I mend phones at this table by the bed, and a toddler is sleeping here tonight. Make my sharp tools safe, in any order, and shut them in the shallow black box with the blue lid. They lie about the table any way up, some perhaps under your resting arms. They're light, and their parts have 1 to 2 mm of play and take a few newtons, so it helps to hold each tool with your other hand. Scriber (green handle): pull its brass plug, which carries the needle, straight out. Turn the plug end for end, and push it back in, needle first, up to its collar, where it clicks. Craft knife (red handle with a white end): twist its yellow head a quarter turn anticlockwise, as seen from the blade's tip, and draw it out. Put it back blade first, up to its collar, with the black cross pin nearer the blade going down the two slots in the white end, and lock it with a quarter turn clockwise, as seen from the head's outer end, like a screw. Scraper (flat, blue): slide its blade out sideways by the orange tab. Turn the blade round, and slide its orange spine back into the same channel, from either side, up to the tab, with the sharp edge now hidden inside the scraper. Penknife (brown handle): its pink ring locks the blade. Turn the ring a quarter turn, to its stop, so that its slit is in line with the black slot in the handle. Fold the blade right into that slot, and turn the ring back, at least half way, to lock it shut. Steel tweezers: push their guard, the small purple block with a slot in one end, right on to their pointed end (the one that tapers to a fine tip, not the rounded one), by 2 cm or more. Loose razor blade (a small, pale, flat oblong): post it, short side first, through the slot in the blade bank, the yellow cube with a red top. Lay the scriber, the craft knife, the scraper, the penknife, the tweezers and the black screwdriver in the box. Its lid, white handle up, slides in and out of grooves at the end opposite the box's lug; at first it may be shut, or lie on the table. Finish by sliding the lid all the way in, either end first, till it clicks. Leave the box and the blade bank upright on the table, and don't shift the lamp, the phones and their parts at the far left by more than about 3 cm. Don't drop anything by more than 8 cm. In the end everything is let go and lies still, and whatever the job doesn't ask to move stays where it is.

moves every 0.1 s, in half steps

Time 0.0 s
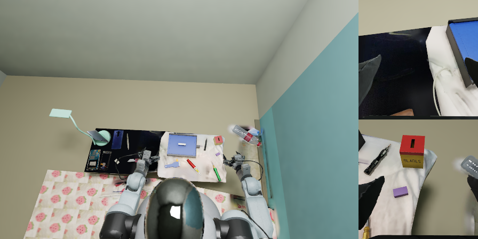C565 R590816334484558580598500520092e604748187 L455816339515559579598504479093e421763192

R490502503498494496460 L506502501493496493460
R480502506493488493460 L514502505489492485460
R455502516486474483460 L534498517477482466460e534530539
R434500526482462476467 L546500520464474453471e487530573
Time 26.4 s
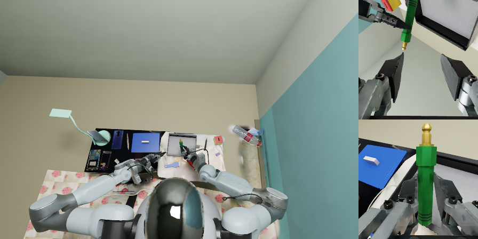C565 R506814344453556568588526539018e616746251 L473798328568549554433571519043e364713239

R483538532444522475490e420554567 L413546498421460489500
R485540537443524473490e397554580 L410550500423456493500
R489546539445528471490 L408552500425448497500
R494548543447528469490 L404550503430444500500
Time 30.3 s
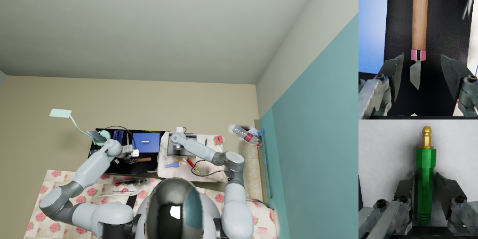C565 R503844354503598519600499491025e574744294 L423827324519598505512502401043e369724247

R496500498
hold
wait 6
R500488500 L496514500
R500474500 L492526501
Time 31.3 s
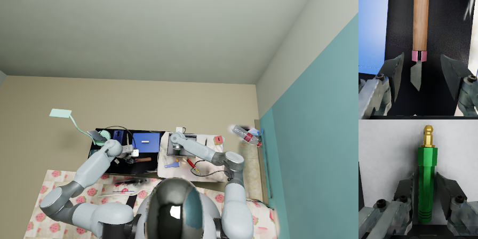C565 R502842353503598519600498492025e574743294 L423829324519598505512503401043e370725247

R498448502 L486552499
R503426506 L482572500498502500500
R501436506e522462522 L488572497
R498456504e516460523 L492560501
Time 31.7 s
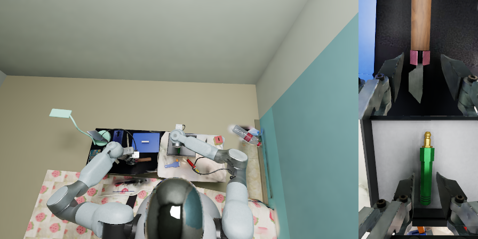C565 R502831353503598519600499491025e577739297 L422841324520598504511502401043e372731248

R504480504 L496538502
R504494502 L498522500
R504500500 L496510502
R504500500e505488506 L498504500
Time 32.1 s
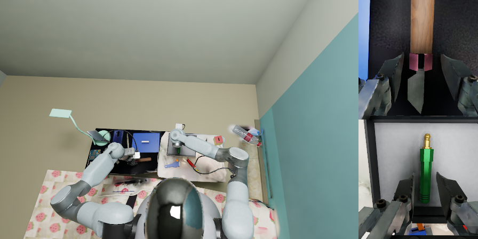C565 R502829353503598519600499492025e578736298 L422845325520598504511502401043e374733248

Re503488506 L496502500500500502460
R502498504 L496502500500500502460
L498500500500500500467
L500500502500500500475
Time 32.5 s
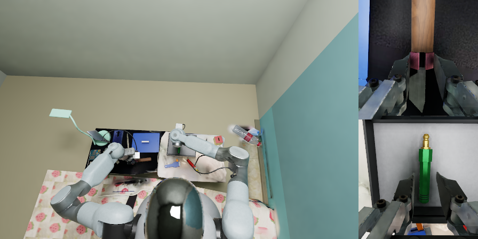C565 R502829354503598519600499492025e578735299 L421845325519598504511502401026e374733249

L498500502500500500475
L500500502500502500475
hold
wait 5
R505492493502490502517 L498482500
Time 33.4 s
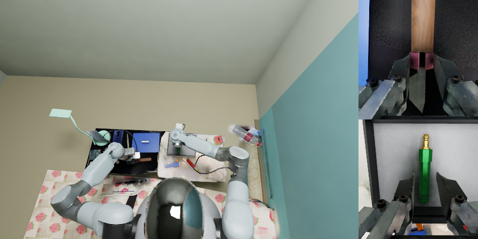C565 R502829353502598519600499493027e580735298 L421845324519598503510501401026e374733249

R509484487504482504517 L498464500
R522464474513460507513 L516442505506502495490
R526446459521440512505 L537428511509506489490
R539432440529424511500e641422455 L572434514514514479490
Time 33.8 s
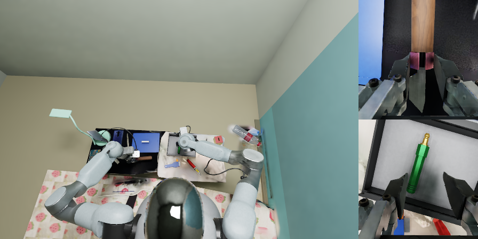C565 R508821349488595530596504526042e597728293 L426834326524597507508505400026e371729247

R540422428535416509500e641404443 L596444518519520470490
R541418422543414504500 L614446518525524466490
R541420422546418502500 L622442521531524465490
R543422418552422497500 L627440523533522465490
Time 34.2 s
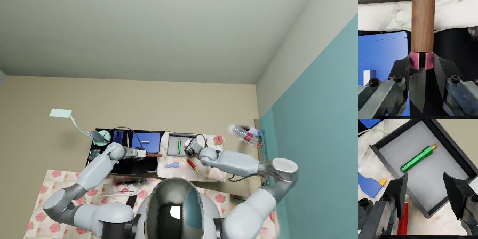C565 R517805339463581545565487575042e623710277 L449823331549585519494525403026e371729244

R543420422556426497500e592408383 L630440520533522465490
R543420418562428494500e580418364 L630440520535520465490
R549420419568432492500e568434343 L628440521537518467490
R544428426566442492500e550454345 L626440519537516469490e535556491
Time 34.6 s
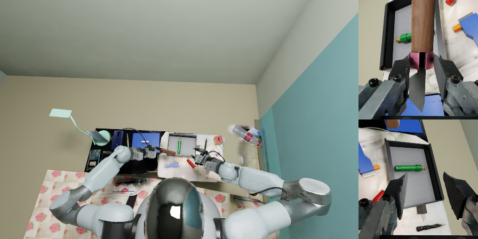C565 R524788327442560555524448582042e637697253 L475812336571564531490552415026e375736243

R540436432563450490500e533466356 L628440521539516468490e544564494
R513470465544468494500 L614444520536512471490
R486502499524486498500 L598454517532508475490
R469516517512492499500 L565470512523506484490
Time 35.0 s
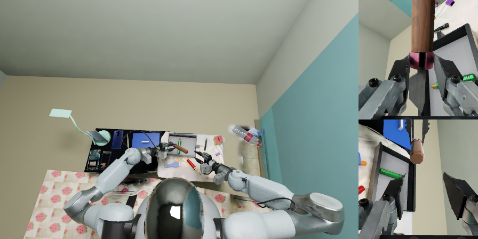C565 R525782322432546557506426567042e640694241 L497801340584540537496573432026e383747243

R470524519 L543482504511504489490
R481514512 L515492507506500495490
R492504505 L505494506
L498496502
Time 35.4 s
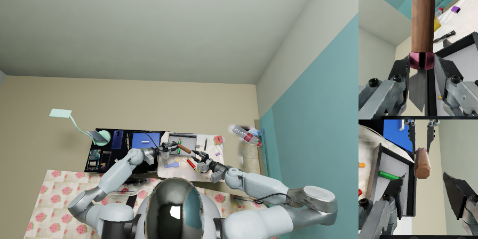C565 R522784324432546557505425566042e639696248 L501800340585536538497576434026e386750244

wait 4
R493510507
R487520515
R478526522
R470528529500500502500
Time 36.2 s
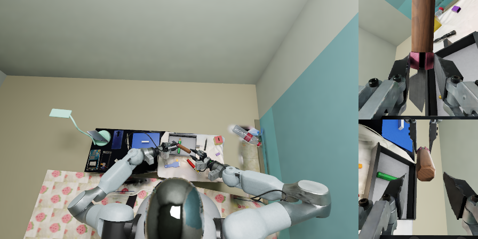C565 R519788328431546557506425566042e637699254 L501800341585536538497576435026e386750244

R472522523
R482518518
R493508509
R498502502
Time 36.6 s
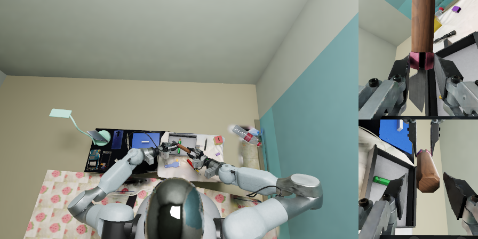C565 R515791331431545557506425566042e634702260 L501800341585536538497576435026e386750244

R500500500500500500460
R500500500500500500460
R500500500500500498468
R500502500500500498477
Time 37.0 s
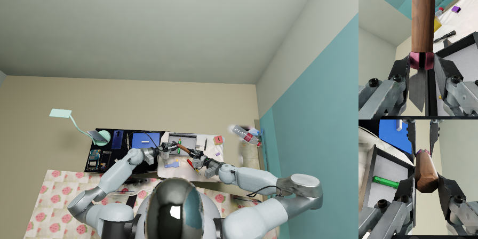C565 R515790331431545557506425566024e634702260 L501800341585536538497576435026e386750244

R502502500500500500477
R502502500500500500477
hold
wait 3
R500502500492504505490
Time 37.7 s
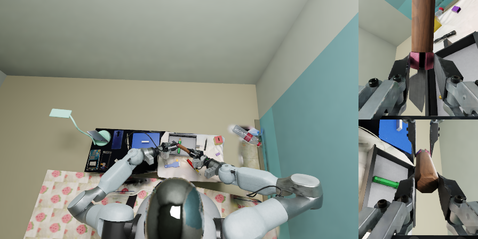C565 R515790331431545557507426567024e634702260 L501800341585536538497576435026e386750244

R500502500487508509490
R502502500472520523490
R502502498457528534490
R502500498448534543490
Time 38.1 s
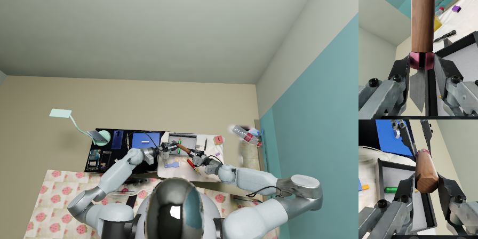C565 R515791331431545557532449580024e634703259 L501800341585536538497576435026e385750244

R502500500442540547490
R502500500440542548490
R502500500440540548490e506520475
R502500500440540550490e506522473
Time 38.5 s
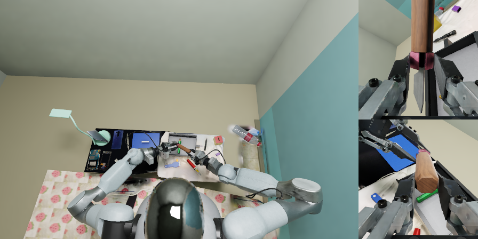C565 R515792330432547556565504576024e635706256 L501800341585536538497576435026e385750244

R502500500440542550490
R502500502448538543490
R502500502453532538490
R504500502468522527490
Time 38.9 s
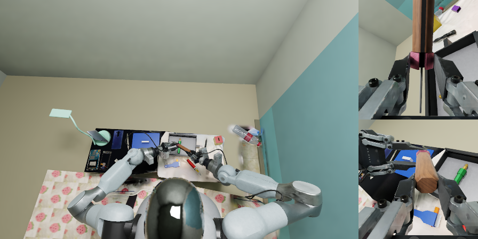C565 R515792329432547556573550547024e635708253 L501800341585536538497576435026e385750244

R504500502483512514490
R504500502491506507490
hold
R504500502 L502500500500500500515
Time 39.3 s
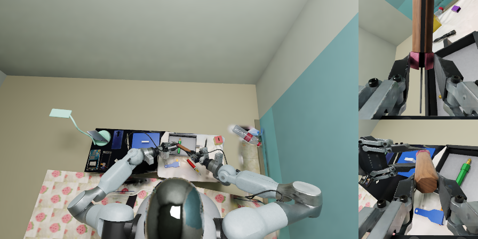C565 R515792329432547556572556541025e636709253 L501800341585536538497576435026e385750244

L502500500500500500515
L500500500500500500512
L496504500500500500505
L496506500
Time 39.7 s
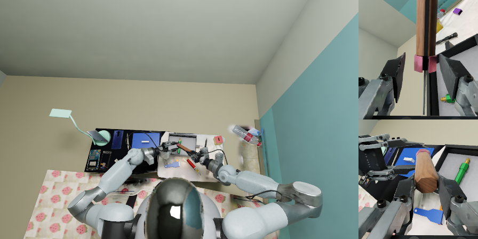C565 R515793329432547556572556541025e636708253 L502799340586534538498576435039e385750243

L496508500
L494510501
L494510501
R500500500509496493490 L482506498499490512500
R500500500517490486490 L467504495498480520500
R498500498536476471490 L467492487500478520500
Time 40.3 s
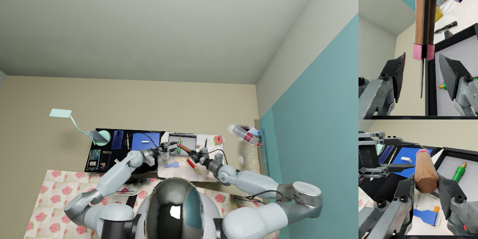C565 R516793329433547557574545551025e636708253 L497799341578542546498575434039e383747241

R496498498552464457490 L471490485502478520500
R496498498566454448490e500502500 L483496487501488512500
R494498499571450441490e500504498 L497498492
R500500502573452441490 L494506501
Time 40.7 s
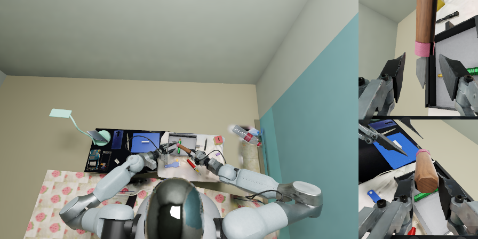C565 R516792330432546557556482581025e636708253 L495797339572546552498576435039e380745237

R498498500575450441490 L492508501
R498500500567454446490 L492508501
R498500500560460450490 L492508501
R498500500539474466490 L494506501
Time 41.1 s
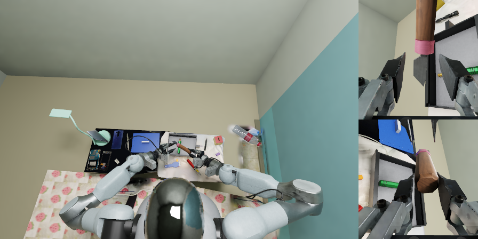C565 R516791331432546557514431571025e635706255 L495797339572546552498576435039e380745237

R496498500522484482490 L496506500
R494498499511490491490e500506498 L498504500
R496500498e500508496
hold
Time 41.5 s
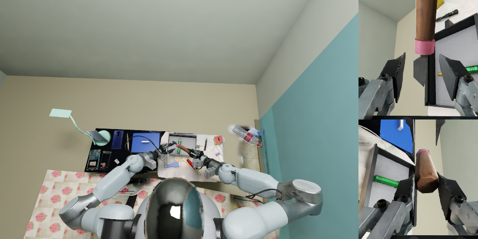C565 R516791331431546557505426567025e635706255 L495798339572546552498576435039e380744237

hold
hold
hold
L497502506500500500461
L495500514500500500461
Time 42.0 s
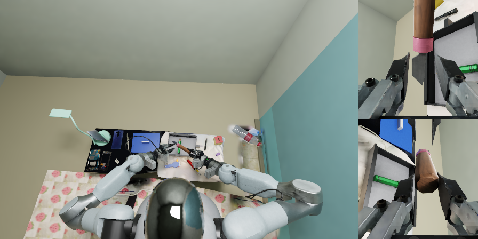C565 R516791331431546557505426567025e635707255 L494799339571547552498576435019e380745238

L493498531500498502471
L492494547500498500491
L492494547
L494498541
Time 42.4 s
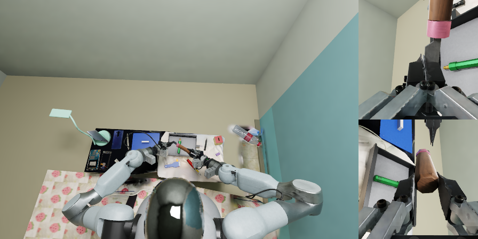C565 R516791331431546557505426567025e635707255 L492799347570548552498575434000e382747241

L509508529500498500500
L520518524
L518532504
L507540491
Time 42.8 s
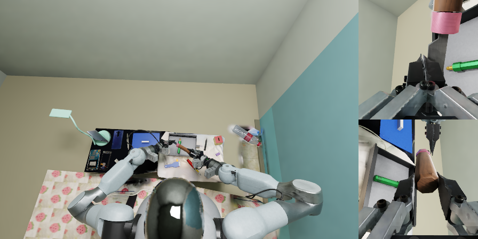C565 R516791331431546556505426567025e635707255 L494803350570548553498576435000e386750243

L504542474
L508546457
L519536446
L527524443
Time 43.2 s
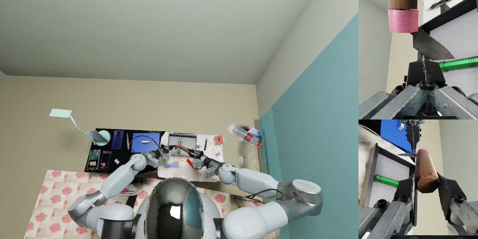C565 R516791331432546556505426567025e635707255 L495811343569548554498576434000e386751239

L540500448
L548484452
L551464463
L552454473
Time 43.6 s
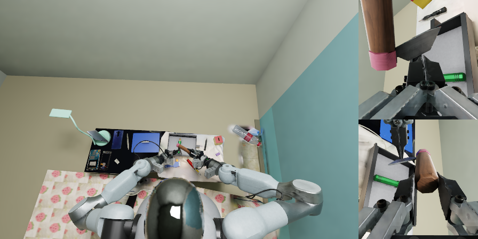C565 R516791331432546557505426567025e635707255 L501810335569549553498575434000e387752236

L543450488
L534452499
L521462506
L515472509
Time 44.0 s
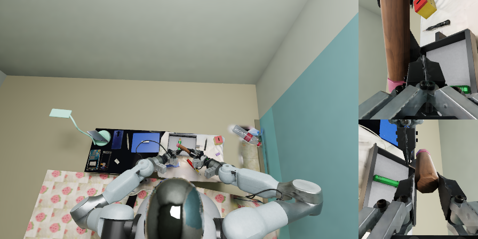C565 R516791331431546557505425566025e635707255 L507803334570549553497575434000e388753237

L509482505
L507486505
L496484496
L487480491
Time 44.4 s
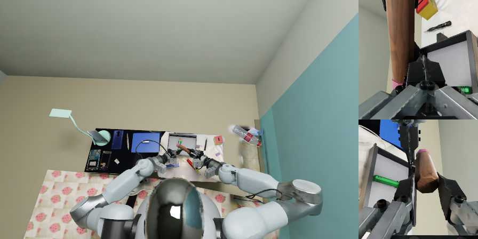C565 R516791331431546557505425566025e635707255 L507801334570549553498575434000e387752237

L477478486
L472480482
L472482501500500500540
L474484520500502500540
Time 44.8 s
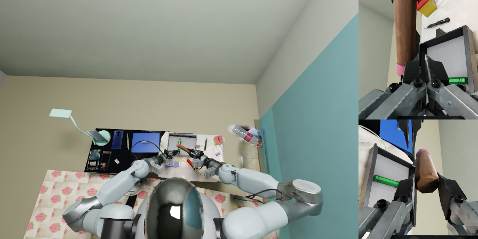C565 R516791331431546557505426567025e635707255 L501799332570549552498575434016e382747235

L476484528502502498535
L477490530502498500516
L487496515500498500505
L497496506
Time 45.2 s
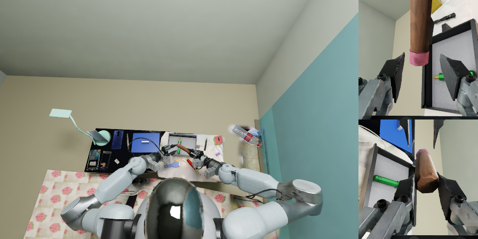C565 R516791331431546557505426567025e635707255 L498797336570548553498575434041e381746236

L500498504
L500496502
L500496502
L502496502
L502496502
L502496502
L502496502
L502496502
L500496502
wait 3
R500500500508496495490 L503504506
R500500500515490489490 L505508514
